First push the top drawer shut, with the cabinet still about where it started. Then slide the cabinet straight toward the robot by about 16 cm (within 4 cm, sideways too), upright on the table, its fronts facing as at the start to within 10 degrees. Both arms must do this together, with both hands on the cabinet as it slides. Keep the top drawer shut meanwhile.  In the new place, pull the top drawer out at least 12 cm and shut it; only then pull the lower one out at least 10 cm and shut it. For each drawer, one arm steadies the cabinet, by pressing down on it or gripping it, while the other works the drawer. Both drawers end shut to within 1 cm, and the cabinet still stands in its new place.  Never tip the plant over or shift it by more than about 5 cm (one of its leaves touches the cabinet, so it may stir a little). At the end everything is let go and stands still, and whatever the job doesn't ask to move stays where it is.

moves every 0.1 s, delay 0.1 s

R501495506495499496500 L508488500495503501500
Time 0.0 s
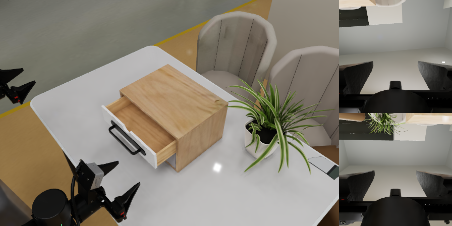C545 R473652346570504571428504570084 L380649439573493568431494572084

R503491512490498493500 L517476499489507502500
R503487512490498491500 L519470498489508500500
R504486514490499490500 L522472501489508499500
R504488516489498490500 L526477506487507500500
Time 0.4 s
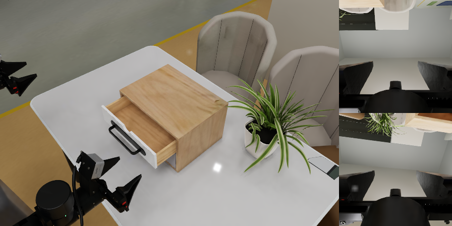C545 R474650350568509573427516566084 L385641439577503563437501577084

R505488516490498490500 L528478507487507501500
R505489517491498489500 L530482510488506500500
R504491520490498490500 L532487513487506501500
R504492521490498490500 L534489515487506501500
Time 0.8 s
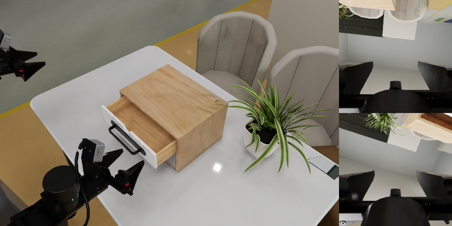C545 R475647357567512574428534560084 L395633443581514557442512580084

R503493513494499492500 L523491509491505500500
R502495514494499492500 L523496510491504500495
R502496519493498492500 L528499514490504500495
R503497524491497491500 L534499518488505501500
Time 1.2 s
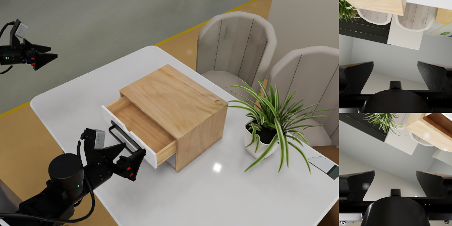C545 R476646363566514574430547554084 L405630447584522549446523581081

R502496516494498493500 L523498512492504500500
R501498516494498493500 L523501512493503500500
R500501521493498492500 L528506515491503500500
R500502526491498491500 L534508520489504501500
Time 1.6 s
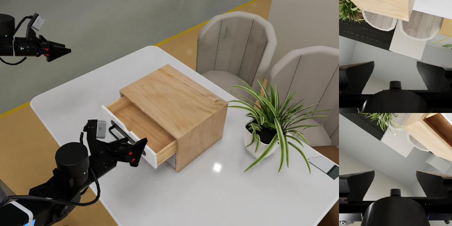C545 R477646371565516574433558546084 L414630453586529543449531580080

R500500517495499493500 L523504513493503500500
R499501517495498492500 L522507512493503500500
R498504522493498492500 L526511515491503500500
R496507527491497491500 L531516518489503501500
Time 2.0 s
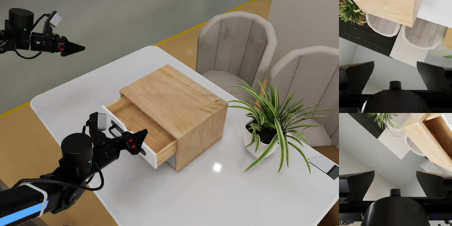C545 R477648378564518574437569537084 L424633459586534537451540578080

R498503518494498493500 L521511511493502500500
R496506517494498493495 L520513511493502500500
R494509521493498492495 L525517514492503500500
R492514526491497491500 L529523518490503501500
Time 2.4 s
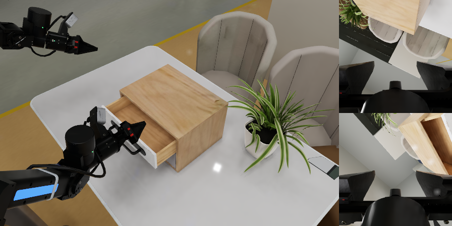C545 R475651386563520575443578527081 L432638465587539531452547574080

R496508517495498493500 L520516511493502501500
R494509517495498493500 L517518509494502500500
R491513521494497492500 L519524511492502500500
R488519525491496490500 L523532513490502501500
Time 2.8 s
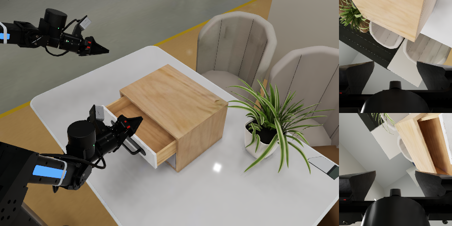C545 R473655394563521575450585517080 L439645470587542526453554570080

R493511516494498493500 L516522509493502501500
R491513512495498493500 L514521508494502500500
R487519513494497492500 L517526509493502500500
R482527516491496491500 L519536511491501501500
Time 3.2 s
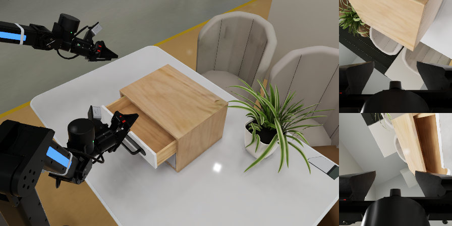C545 R469661401562522575459591507080 L445654473587545520454559566080

R488516512495498493500 L513527507493501501500
R489516511495498493500 L514524507494502500500
R487521512494497492500 L517526510493502500500
R483526514492496491500 L518535511491502501500
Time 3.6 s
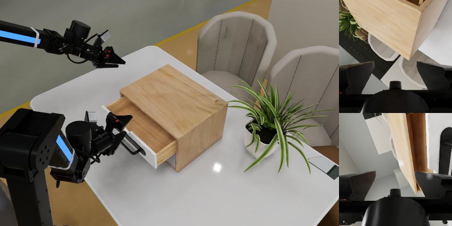C545 R464669406561523576468595497080 L451663477586548515454565561080

R487518510495498493500 L511529507493501502500
R490514508496498494500 L510523505494501501495
R491514507496498495500 L510519505495501500495
R491515506495498495500 L510521505495501501500
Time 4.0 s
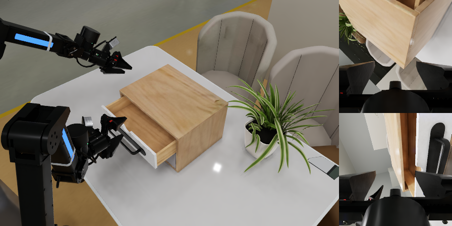C545 R459676410560524576477597489080 L455672480586550511453569556077

R492513505496499496500 L508520504495501501500
R493510504497499497500 L506516503496501501500
R494509503498499498500 L505515501497501501500
R495509502498499498500 L504514501497501501500
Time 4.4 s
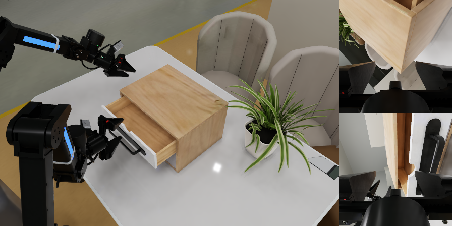C545 R456679413560524576482597484080 L458676482586551508453571553075

R495509502 L504514501497501501500
R495508502498499498500 L504514501497501501500
R495508502 L504514501497501501500
R496507501 L503512500
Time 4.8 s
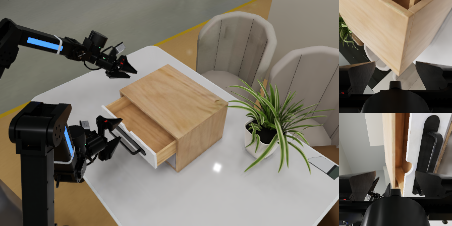C545 R455681414560524576485597481080 L459679483585552507453571551075

R497505500 L502510499
R498504499 L501508499
R499504498 L501507499
R499504498 L501507499
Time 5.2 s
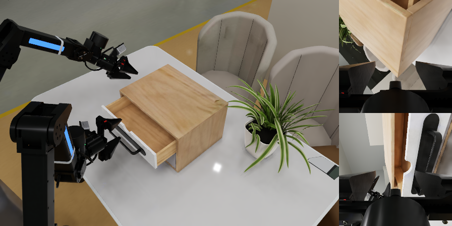C545 R455682414560524576485597481080 L459680483585552506452572551075

R498504499 L501507499
R499503499 L500506499
R499501500 L500503499
hold
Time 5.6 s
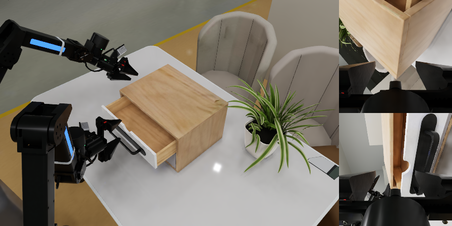C545 R454683414560524576485597481080 L459681483585552505452572550075

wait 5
R507505512 L503506497
R515509524 L506512495
R517511524 L506514495
R519507523 L507516494
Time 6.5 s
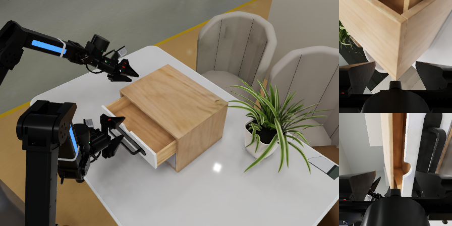C545 R458684420561524576484597482080 L460684482585552505453572551075

R522503524 L508517494
R528501526 L508518494
R529500526 L507517495
R528500526 L504509498500498500486
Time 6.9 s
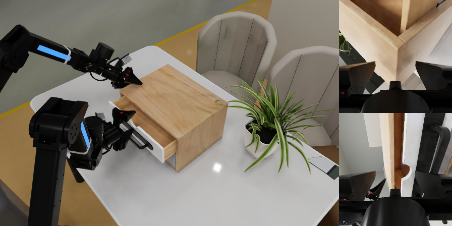C545 R466685429560524576484597482079 L464690478585552504453572551075

R528501525 L500503502500498500486
R517502516 L499501502500499500489
R512502511498498499500 L499503502500499501484
R511502510 L499503501500498501485
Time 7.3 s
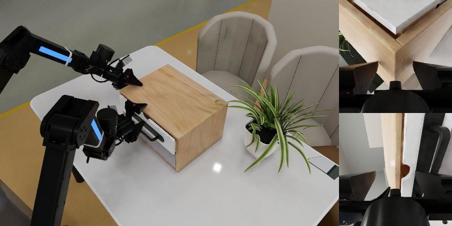C545 R475685436560524576484597482079 L464691479586551504454573551064

R509503508 L499507501500498502488
R504503503 L499511499500499502492
R498503497 L499511499500499502493
R494503494 L499510499500499502493
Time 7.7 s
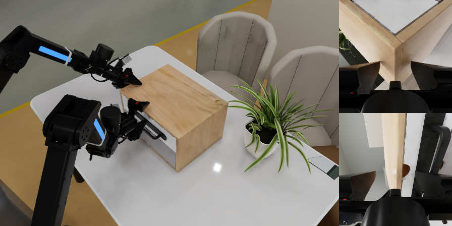C545 R476685438560524576484597482079 L464690479586550505454573551057

R494504494498499500482 L499510499
R496502497499500500482 L499510499
R499499499500500499474 L499510498
R500498500500500499483 L499510499
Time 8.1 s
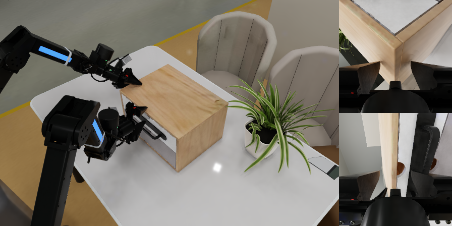C545 R475687436559526576484597480060 L464690479586550505455573551057

R500498500500500499474 L499510499
R499499500500500499482 L499510498
R502499503500500499488 L499510498
R506498506 L499510499
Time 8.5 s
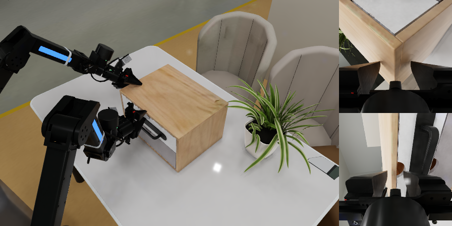C545 R475687436560525576484597480031 L464690479587550505455573551057

R508500506 L499510498
R508503504 L499510499
R507504505 L499510499
R506503506 L499510498
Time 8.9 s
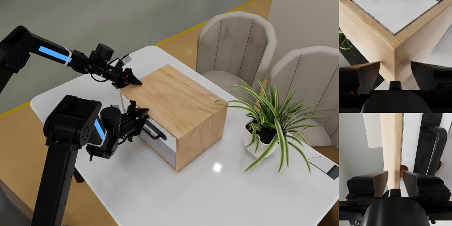C545 R477686438560524576485597481029 L464690479587550505455573551057

R504503504 L499510498
R503504502499499500472 L499510499
R502504501499499500471 L499510498
R502503501499499500484 L499510498
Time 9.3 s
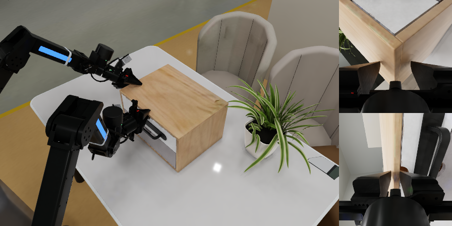C545 R478687440560525576484597481016 L464690479587550505455573551057

R502502501499499500486 L499510499
R502501501499499500486 L499510498
R502502501499499500486 L499510498
R502502501 L499510499
R502502501 L499510498
R501501501 L499510498
L499510498
R501501501 L499510499
L499510498499499503504
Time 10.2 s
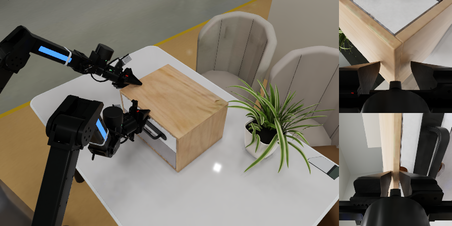C545 R478687440560525576484597481015 L464690479587550505455573551057

L499510498499499503500
L498510498499499503500
L498510498499499503500
R497501498 L495510495499499503500
R494502495 L492510493499499503500
R487501489 L486511487498499503500
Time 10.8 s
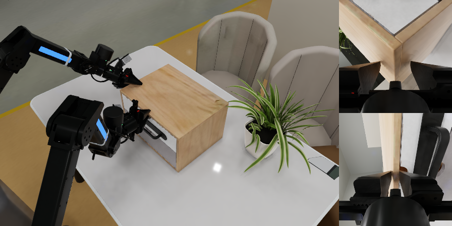C545 R478687440560525576484597481015 L464690480587549507455573552056

R481501483 L480511481497500504500
R473499478 L473512476496501504500
R467499475 L469512474496501504500
R463498473 L466512473496501504500
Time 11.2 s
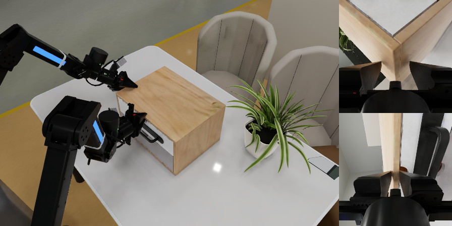C545 R474687434559525577484597481015 L459690474588548508456572553052

R461498473 L465512473496500505500
R472498483 L475512482496500505500
R472498483 L475512483496499505500
R467498479 L470512480497499504500
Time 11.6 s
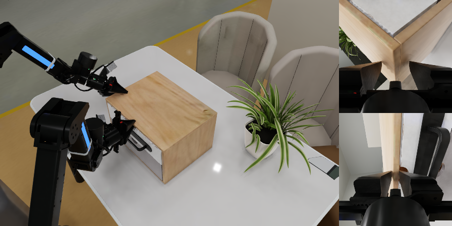C545 R465687426561525576484597480015 L451690466588548507456573553051

R462497475 L466513476496499505500
R462497477 L468512477497500505500
R468497481 L472512482497499505500
R471497484 L474512484497499505500
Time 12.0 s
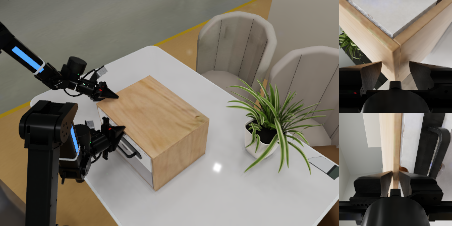C545 R456687418561525575485597480014 L442690458588547506457573553051

R476497488 L479512488497499505500
R480496491 L482512491497498505500
R486496495501498500514 L487512495496498505500
R491496498501498499513 L489512497496498506500
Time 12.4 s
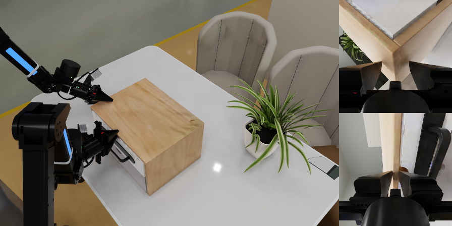C545 R452687414561525575485597480015 L438690455588547506458573554051

R490495496501498499513 L490512498496498506500
R493494494 L490512499496498506500
R486496488500496504507 L490512499497498506500
R481497484498492509506 L490512498497498506500
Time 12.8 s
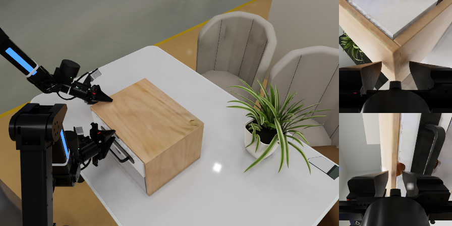C545 R448687413559526577486596478029 L438690454588547506458573554051

R480499482497490512508 L491512498497498505500
R479501482496490512506 L492510498497499504500
R486501488498494508500 L493509498497499504500
R489505491499494508500 L493509498497499504500
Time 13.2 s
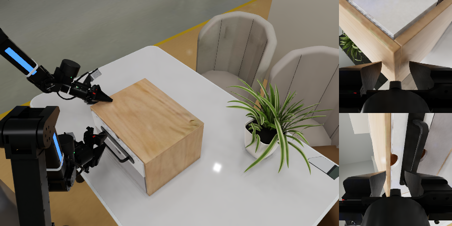C545 R442688407545538581477593470037 L438690454588548506457573553051

R491508491499494509500 L493510497497499504500
R492506492499495508500 L493510497497499504500
R495504496500496507500 L493510498497499504500
R497505498500497506500 L493509498497499504500
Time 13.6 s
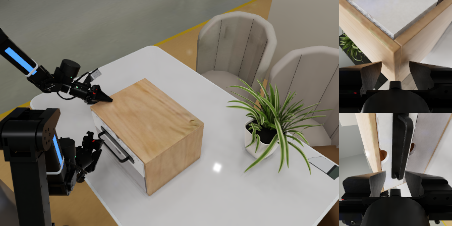C545 R440691404534545583471589464038 L438690454588548506457573553051

R499505498501498505500 L493510497497499504500
R498505497500498504500 L493510497497499504500
R498504498501498504500 L493510498497499504500
R498504498501498504500 L493509498497499504500
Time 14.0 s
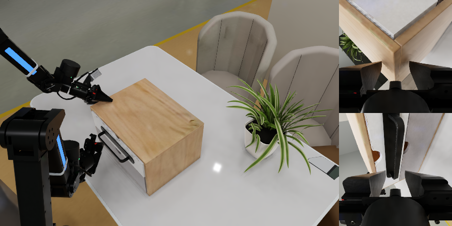C545 R439695404528548583467586461038 L438690454588548506457573553051

R499503498501498503500 L493510497497499504500
L493510497497499504500
R499496499 L493510498497499504500
R499496499 L493509498497499504500
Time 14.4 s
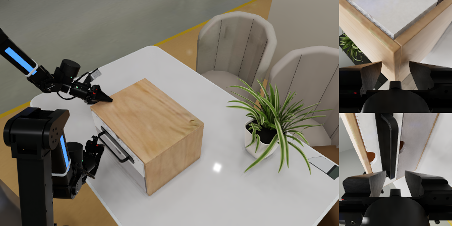C545 R439697404524549583466585460038 L438690454588548506457573553051

R500496499 L493510497497499504500
R500496500 L493510497497499504500
R500497500 L493510498497499504500
L493509498497499504500
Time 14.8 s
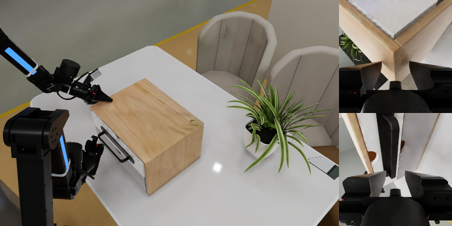C545 R439696404524549584466585461038 L438690454588548506457573553051

L493510497497499504500
L493510497497499504500
L493510497497499504500
L493509498497499504500
L494509498497499504500
L493510497497499504500
L493510497497499504500
L493510497497499504500
R510507506500502500500 L495511497497499504500
R521512512 L497512497497499504500
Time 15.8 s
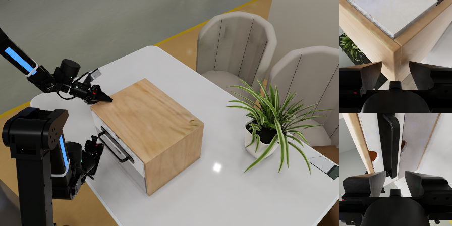C545 R439696404525548584465586462038 L438690454588548506457573553051

R518513513 L498513497497499504500
R508510512 L498515498497499504500
R500507508499499500491 L497514498498498504500
R501506504499500500491 L497514498499498505500
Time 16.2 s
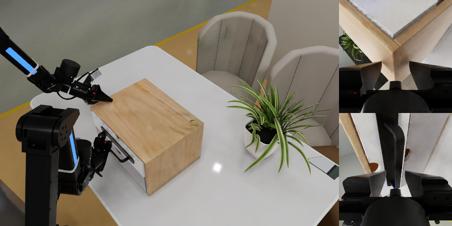C545 R445698409527547584464586464036 L438690455588547505458574553052

R501505501498500500465 L497514498499498505500
R501506500498500500470 L497514498499498506500
R502503500499500499483 L497513498499498506500
R502501501500500499488 L497514498499498506500
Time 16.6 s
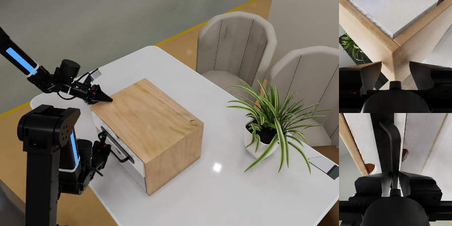C545 R444700410526548583463585462013 L438690455588547505458574553052

R495502494500500499488 L497514498499498505500
R488502488500500499488 L497514498499498505500
R478501481 L497514498499498505500
R473501476 L497513498499497505500
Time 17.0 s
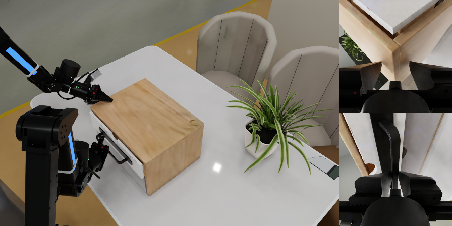C545 R442700407527548584463585463013 L438690455588547505458574553052

R478500480 L497514498499497505500
R478500481 L497514498499498505500
R477500480 L497514498499498506500
R478500481 L497514498498498506500
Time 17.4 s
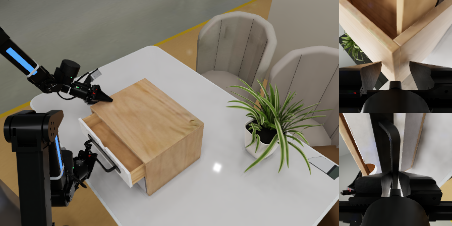C545 R432701399527548584463585463013 L438690455588546505458574553052

R482500484 L497514498498498506500
R485499486 L497514498499498505500
R486499488 L496514498499498505500
R489499490 L497513498499498505500
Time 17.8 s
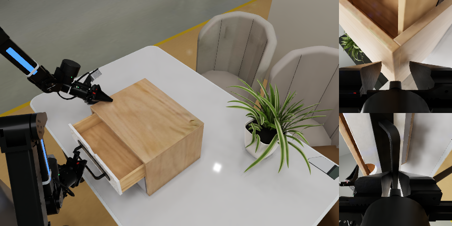C545 R425701393527548584463585463012 L438690455588547505458574553052

R491499492 L497513498499498505500
R492499493 L497514498499497505500
R493499494 L497514498499497505500
R494498495 L497514498499498506500
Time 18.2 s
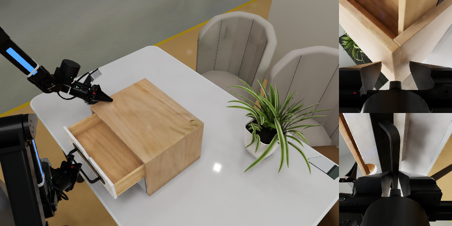C545 R422701390527548584463585463012 L438690455588546505458574553052

R494498495 L497513498498498506500
R494499495 L496514498498498506500
R496498496 L496514498499498505500
R498498499 L496514498499498505500
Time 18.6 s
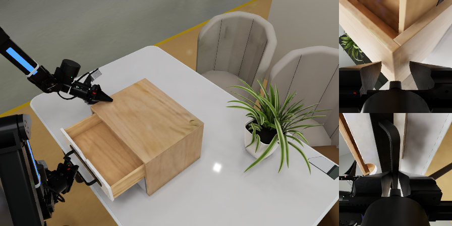C545 R420701388527548584463585463012 L438690455588547505458574553052

L497513498499498505500
L496513498499498505500
L496514498499498505500
L496514498499498505500
